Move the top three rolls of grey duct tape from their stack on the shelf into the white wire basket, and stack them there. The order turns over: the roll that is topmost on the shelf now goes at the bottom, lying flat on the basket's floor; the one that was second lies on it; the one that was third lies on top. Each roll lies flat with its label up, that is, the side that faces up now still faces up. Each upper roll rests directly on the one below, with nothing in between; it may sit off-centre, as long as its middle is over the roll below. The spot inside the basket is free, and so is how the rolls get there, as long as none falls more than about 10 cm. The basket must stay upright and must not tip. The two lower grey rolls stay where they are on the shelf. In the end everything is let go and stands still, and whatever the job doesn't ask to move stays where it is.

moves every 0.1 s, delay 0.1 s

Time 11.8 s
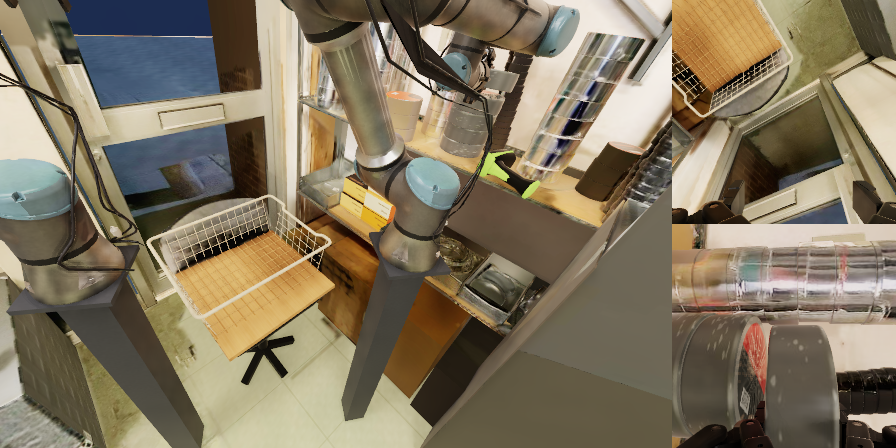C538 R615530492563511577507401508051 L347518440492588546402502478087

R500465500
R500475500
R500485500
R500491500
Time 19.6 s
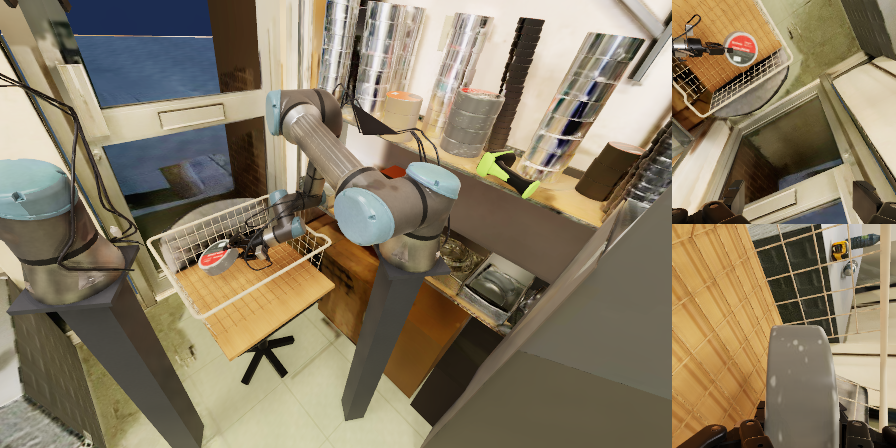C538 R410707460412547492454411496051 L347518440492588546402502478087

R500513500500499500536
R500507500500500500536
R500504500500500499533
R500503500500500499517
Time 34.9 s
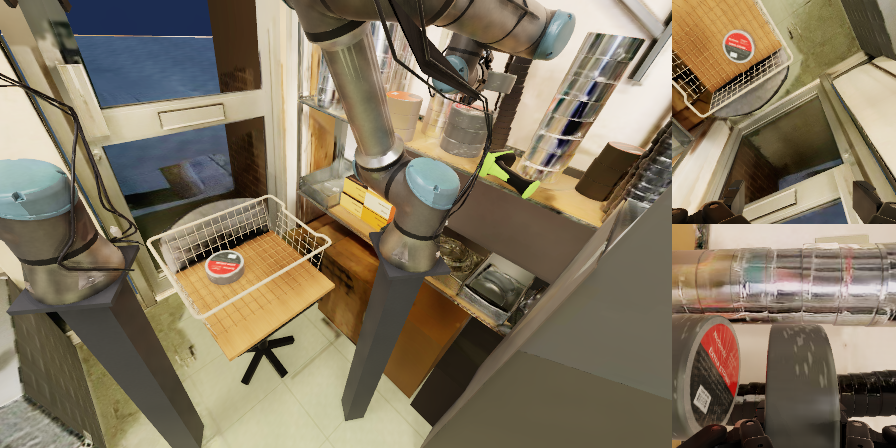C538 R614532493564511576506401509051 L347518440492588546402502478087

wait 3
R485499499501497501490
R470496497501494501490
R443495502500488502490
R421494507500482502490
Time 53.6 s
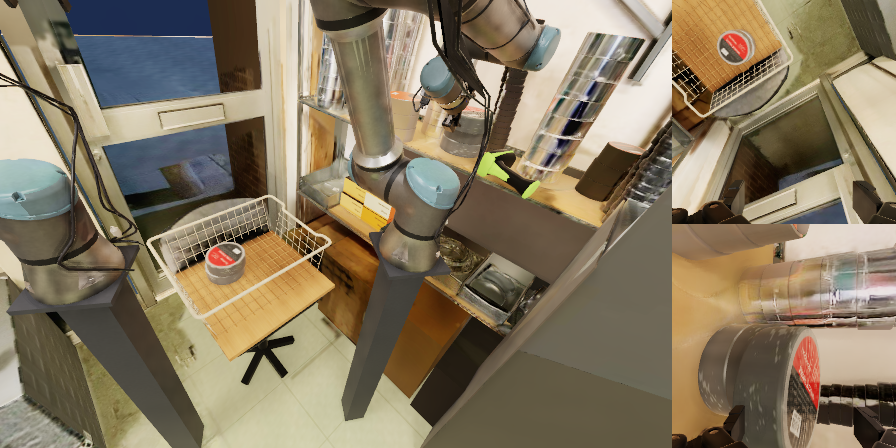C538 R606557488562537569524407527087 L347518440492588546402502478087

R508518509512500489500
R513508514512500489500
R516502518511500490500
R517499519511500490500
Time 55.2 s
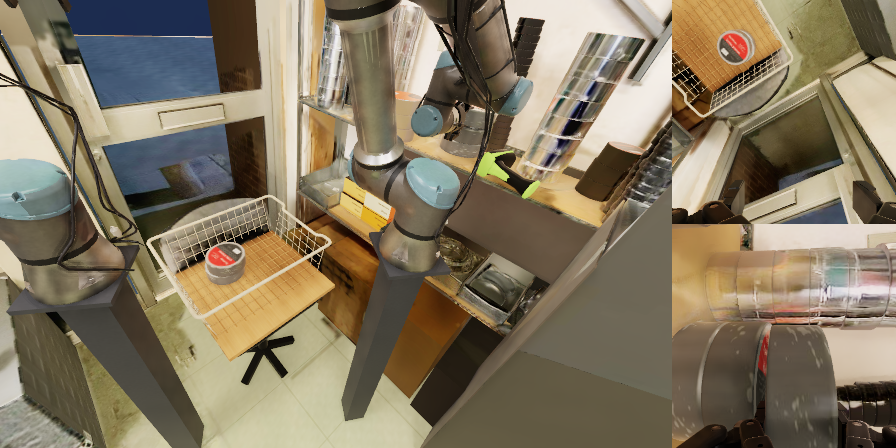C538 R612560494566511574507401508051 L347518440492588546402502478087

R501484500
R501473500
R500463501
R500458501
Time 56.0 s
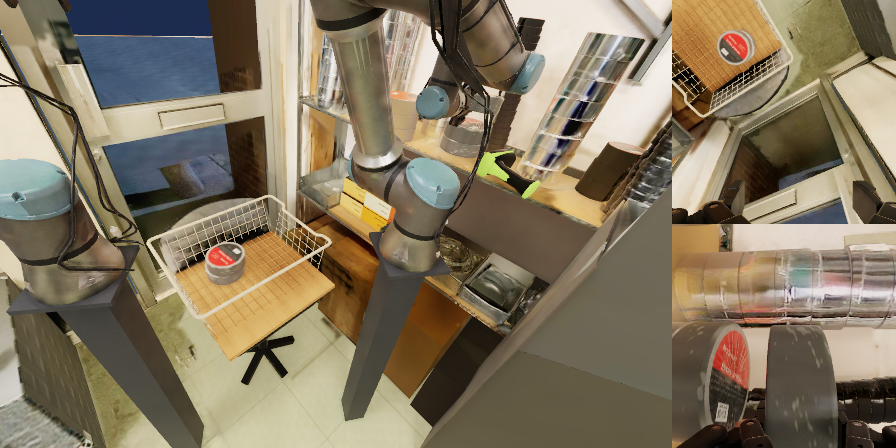C538 R612547494566510574507401508051 L347518440492588546402502478087

R501491500
R501494500
R501496500
R501497500
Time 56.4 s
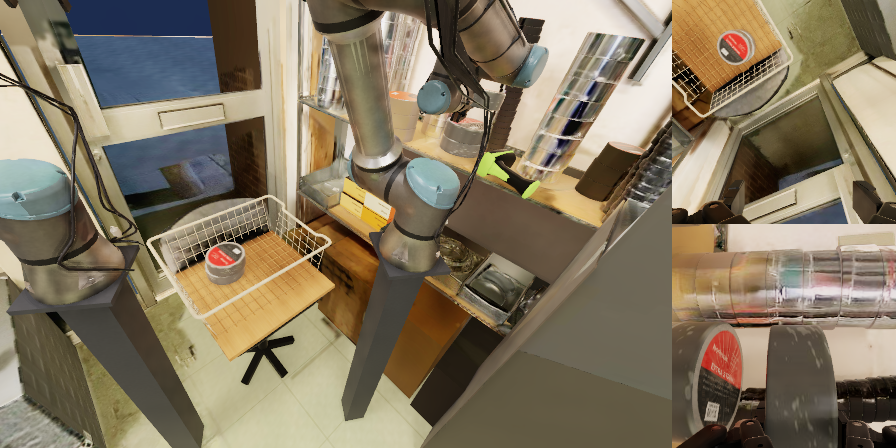C538 R612545494566510574507401508051 L347518440492588546402502478087

hold
hold
hold
hold
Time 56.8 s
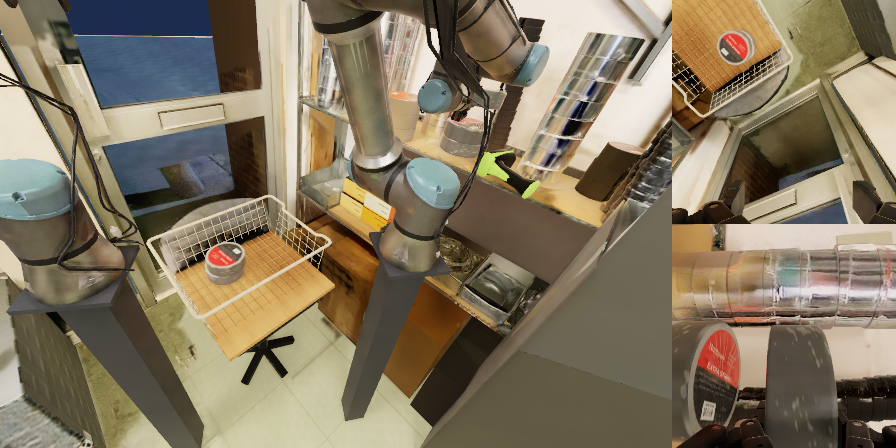C538 R612545494566510574506400508051 L347518440492588546402502478087

hold
R490489499500499501490
R481476497500497501490
R458462499499492501490
R439451502499487501490
R416457510499478501490
R399466518498472502490
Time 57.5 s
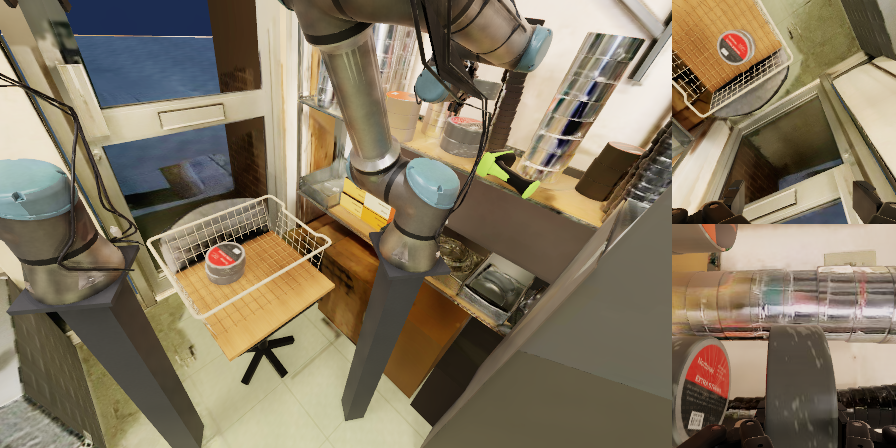C538 R604537494562511578507401508051 L347518440492588546402502478087

R387479521498467502490
R379489522497464502490
R375499521497462501490
R373507519496461501490
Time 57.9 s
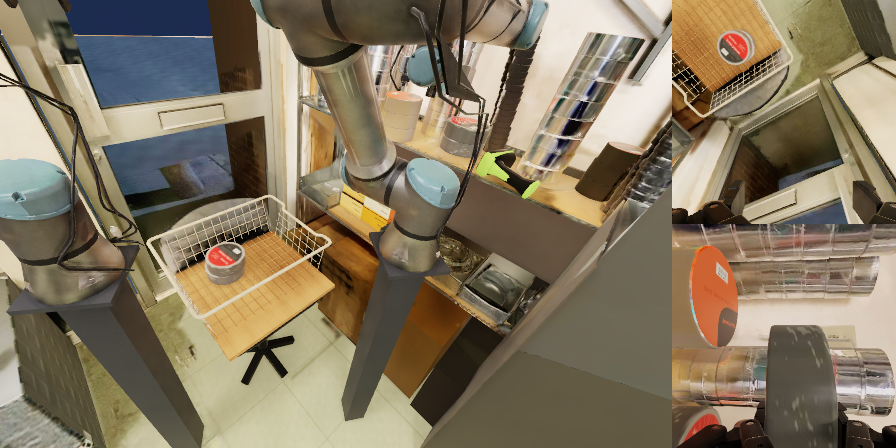C538 R575531500536513592505401512051 L347518440492588546402502478087

R373517516496460501490
R374525514495459501490
R375533510495459501490
R376539507495459500490
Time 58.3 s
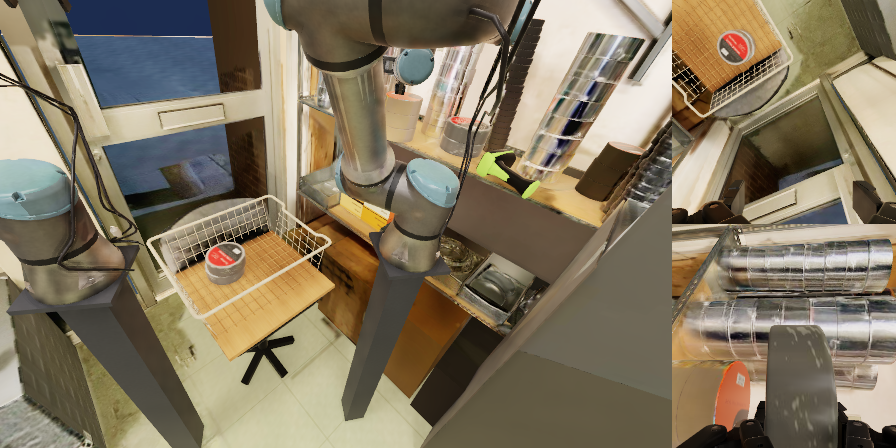C538 R545534504504516599501401516051 L347518440492588546402502478087

R378544503495459500490
R379548500495459499490
R380552495495460499490
R381554491494460498490
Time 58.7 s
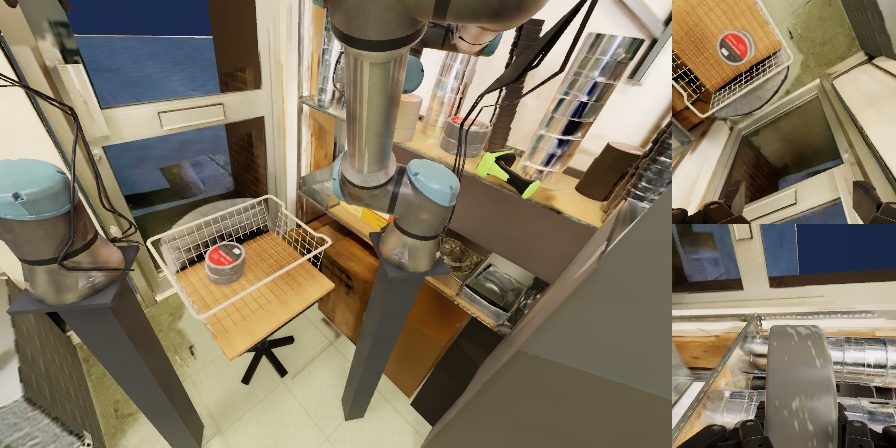C538 R519543505475520595495402519051 L347518440492588546402502478087

R382556486494461498490
R384556481495462497490
R385555475496462497490
R386555470496463497490
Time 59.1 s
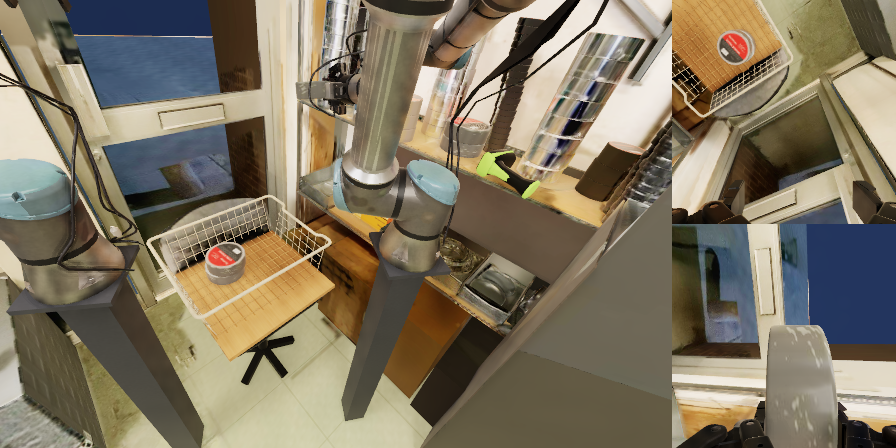C538 R488557502443525578486403521051 L347518440492588546402502478087

R389557464496463496490
R391559459496464496490
R397563454497465496490
R401567451497466496490
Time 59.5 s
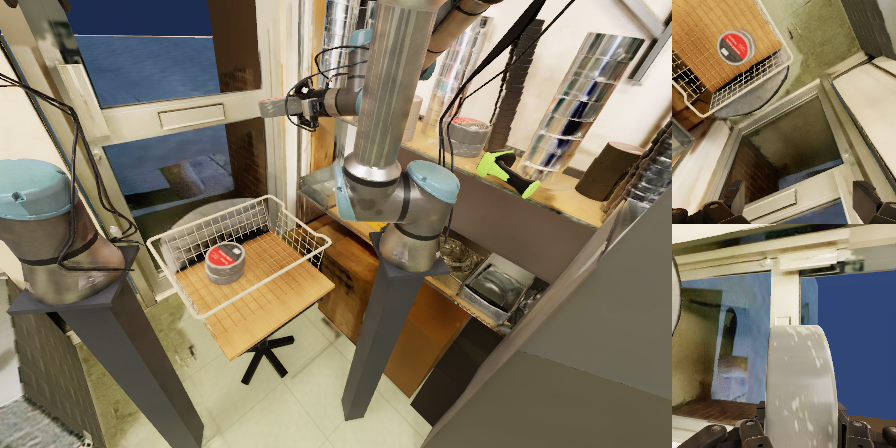C538 R464569494425529560478404518051 L347518440492588546402502478087

R408574448497467496490
R413579447498468495490
R421586447498470495490
R428592447498471495490
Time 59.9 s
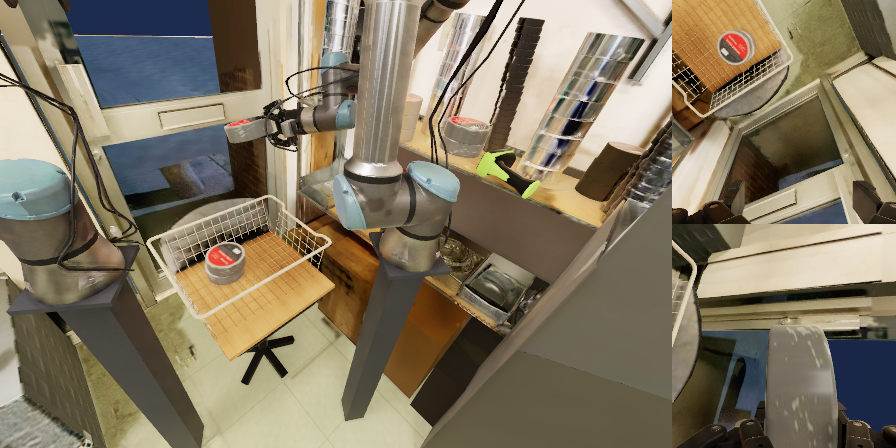C538 R442586483413533537470406513051 L347518440492588546402502478087

R437600450499473496490
R444605452499474496490
R454611458499477496490
R461616462499479496490
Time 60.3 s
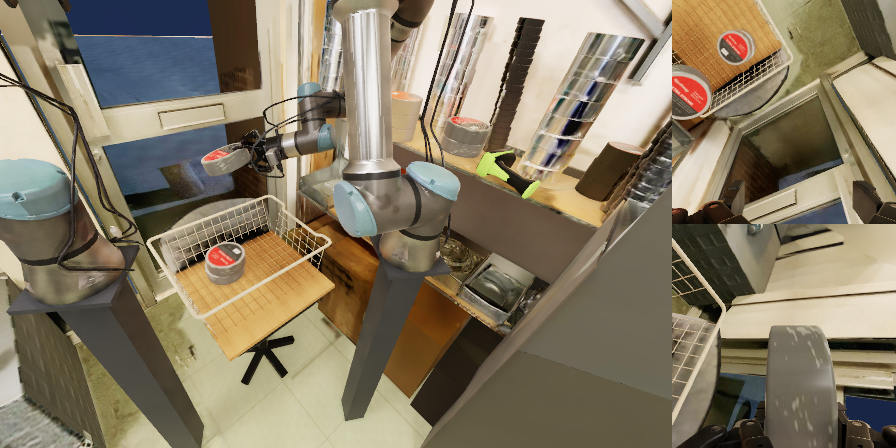C538 R426609471408537516464407506051 L347518440492588546402502478087

R470620469499482496490
R477623474499484496490
R485620481500486497490
R491616486500489497490
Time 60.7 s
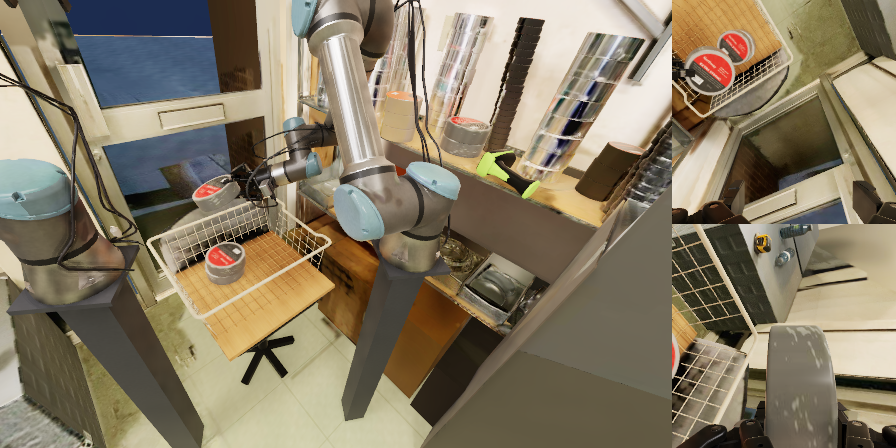C538 R418636464408540501460408501051 L347518440492588546402502478087

R496598490500491498490
R498581493500493498490
R500556495499496499490
R500535496
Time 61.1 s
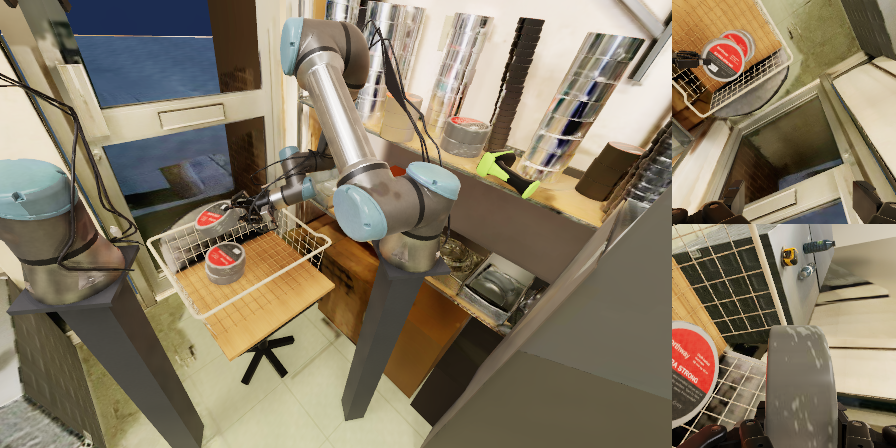C538 R416663462409541493459409497051 L347518440492588546402502478087

R501519497
R501510498
R500505498
R500503498
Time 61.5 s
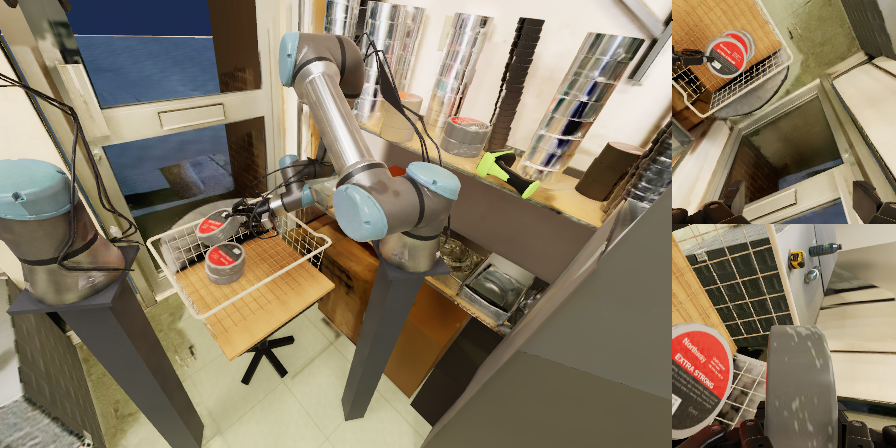C538 R416667461409542492459409497051 L347518440492588546402502478087

R500502498
hold
hold
hold
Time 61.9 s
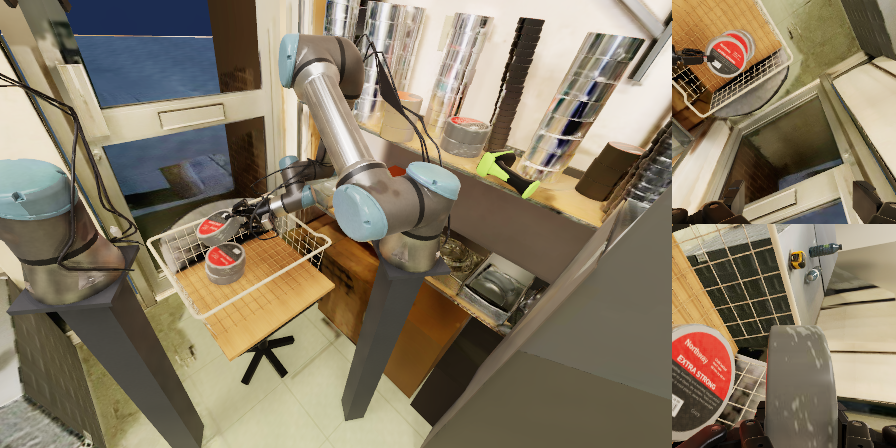C538 R416668461409542492458409497051 L347518440492588546402502478087

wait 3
R501511500
R502523499501499500490
R503536499
R503544499
R503546499
R503544499
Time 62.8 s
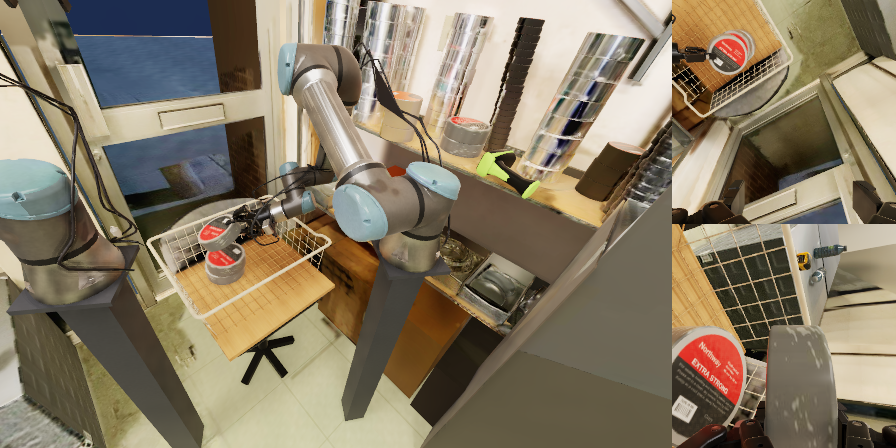C538 R417675460410542492458409497051 L347518440492588546402502478087

R502540500
R502535500
R501526501500500499536
R501518501500500499536
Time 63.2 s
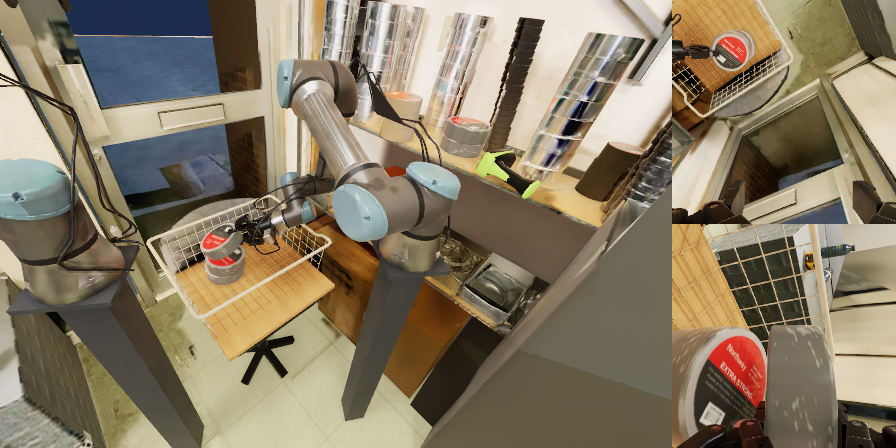C538 R417684460410542491458409496051 L347518440492588546402502478087

R501511501500500499536
R501507501500500500536
R500504501500500500533
R500503501500500500517
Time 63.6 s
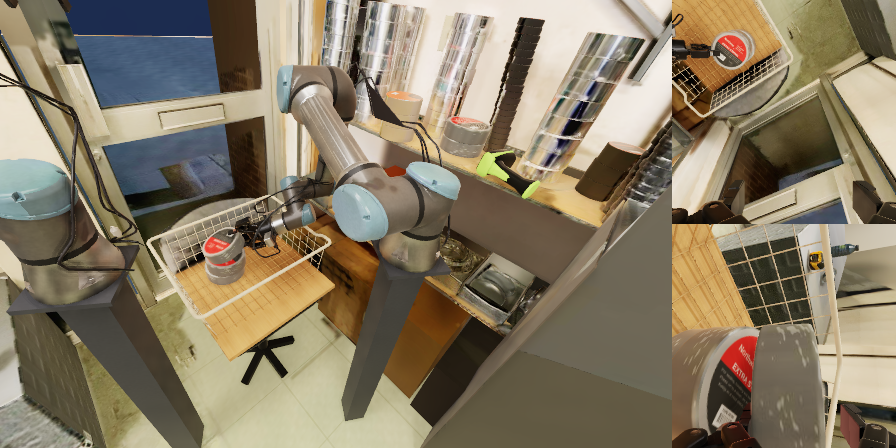C538 R417688460410542491458409496085 L347518440492588546402502478087

hold
hold
hold
R501504500500501497500
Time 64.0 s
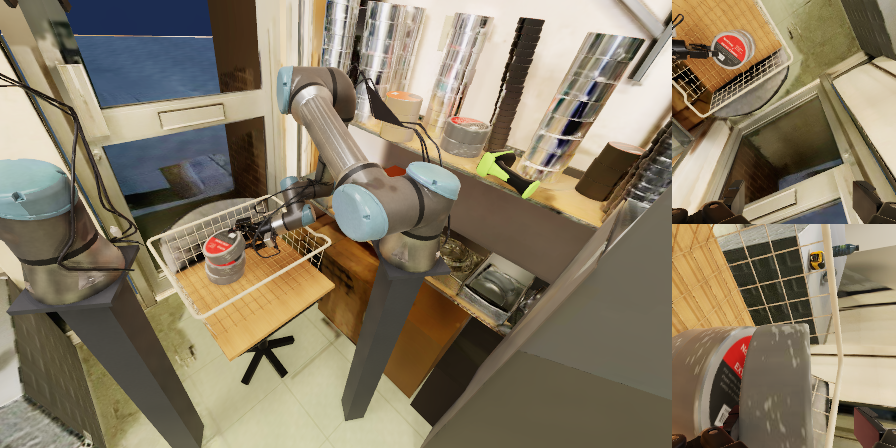C538 R417688460410542491458409496087 L347518440492588546402502478087

R501509500501501494500
R505512500501501491500
R508514499501501490500
R516511500501501490500
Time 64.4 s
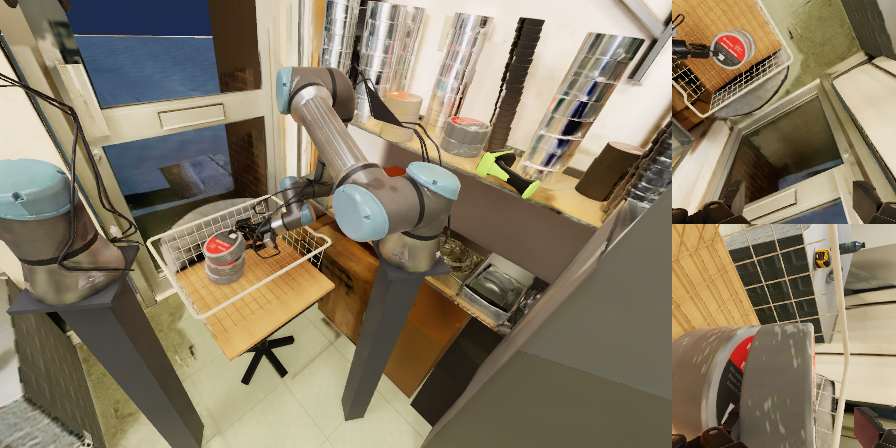C538 R418690460412547492454411496087 L347518440492588546402502478087

R523508501501500491500
R527504501500500493500
R530502502500500494500
R524487502500500496500
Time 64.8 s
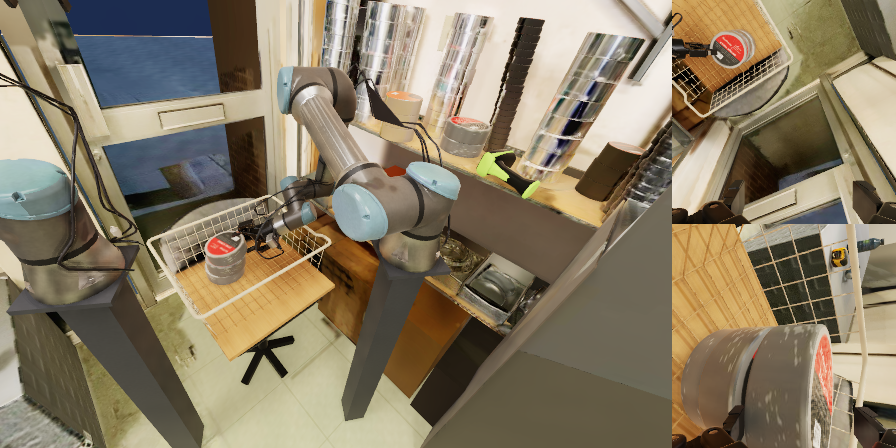C538 R422693461415552493448415496087 L347518440492588546402502478087

R519473502
R514452501
R512436501
R511423500
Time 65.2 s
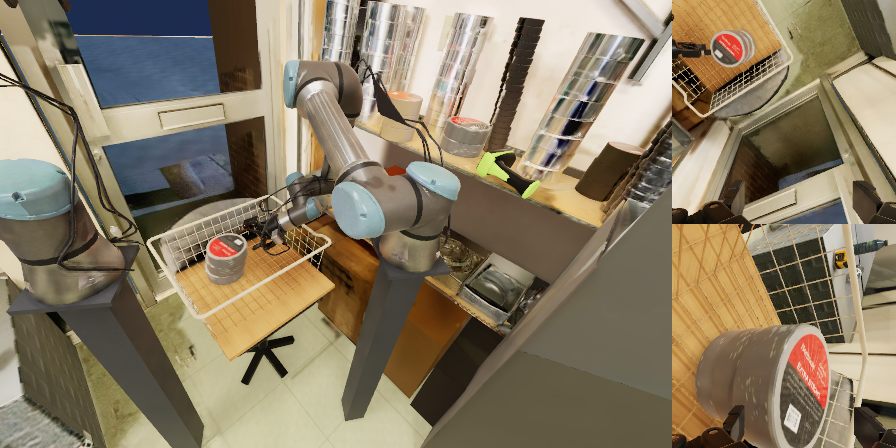C538 R427687461416554493446416496087 L347518440492588546402502478087

R511414500
R510412500
R510413500
R509425499
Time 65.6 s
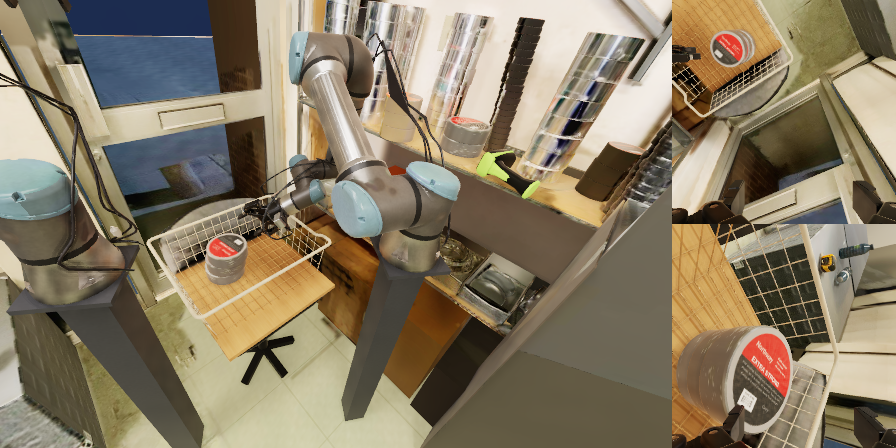C538 R430668461416554493446416496087 L347518440492588546402502478087

R508436499
R505456499
R503472499
R502484499
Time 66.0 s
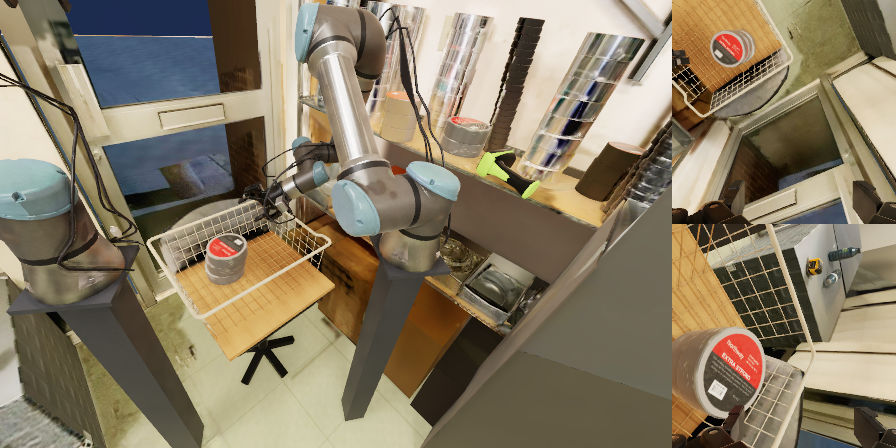C538 R432653462416554493446416496087 L347518440492588546402502478087

R501492499
R501495499
R501497499
R500499499
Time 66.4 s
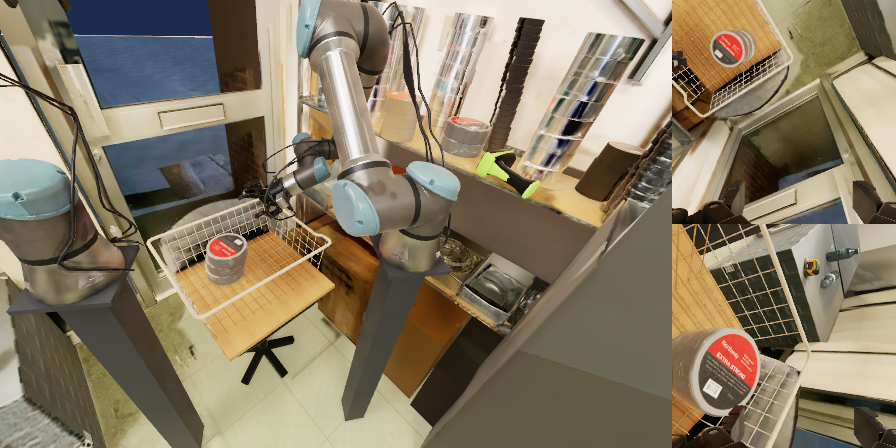C538 R432650461416554493446416496087 L347518440492588546402502478087

hold
hold
hold
hold
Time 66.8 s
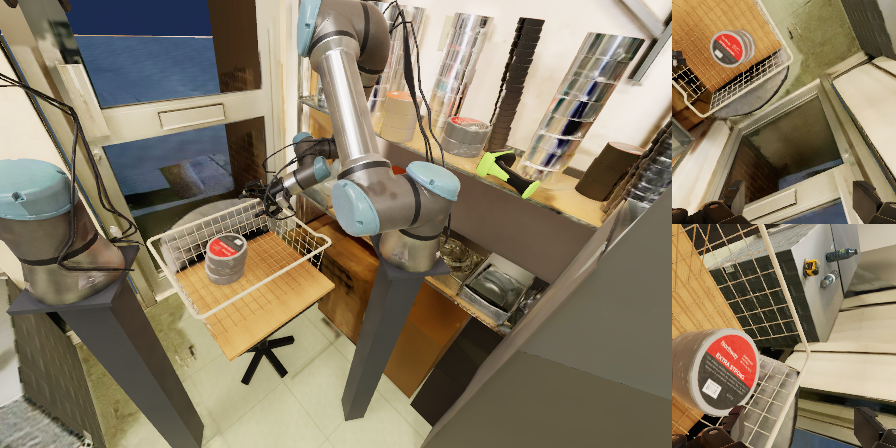C538 R432649461416554493446416496087 L347518440492588546402502478087

hold
hold
hold
hold
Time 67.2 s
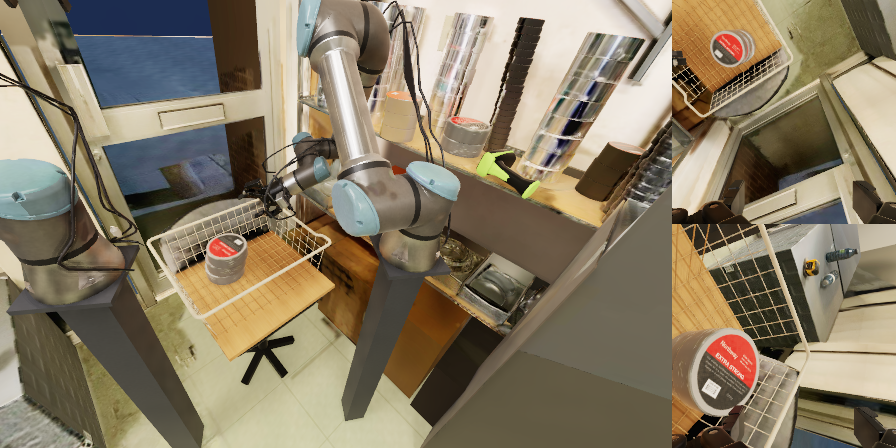C538 R432650461416554493446416496087 L347518440492588546402502478087

hold
hold
hold
hold
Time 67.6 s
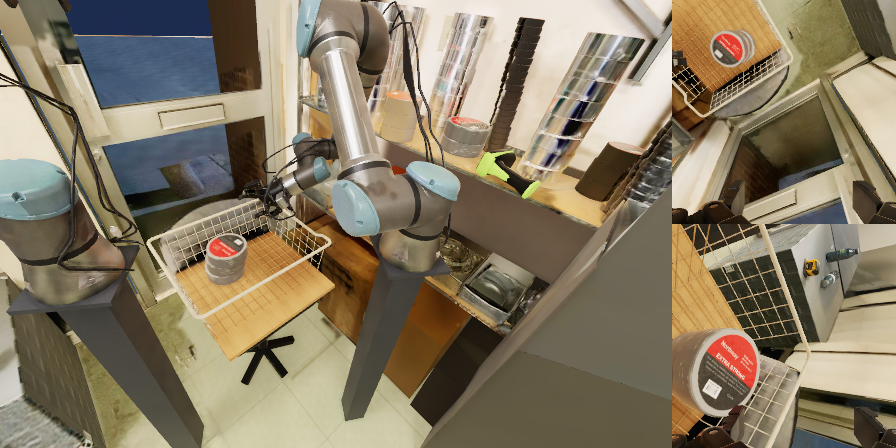C538 R432650461416554493446416496087 L347518440492588546402502478087

hold
hold
hold
hold
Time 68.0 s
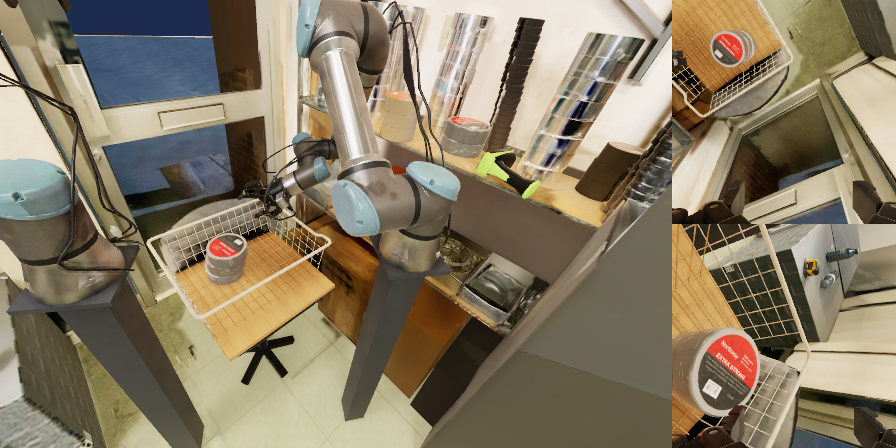C538 R432650461416554493446416496087 L347518440492588546402502478087

done
